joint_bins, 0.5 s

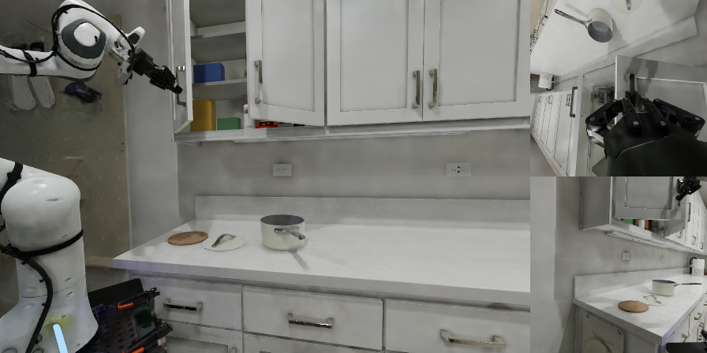R joints 2 -63 19 -133 5 132 11, 343 181 640, 87 10 -48, -11 99 0, 14. Camera 94 -683 356, 60 80 -5, 80 -60 -2

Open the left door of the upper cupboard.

125 108 143 138 128 95 149 1
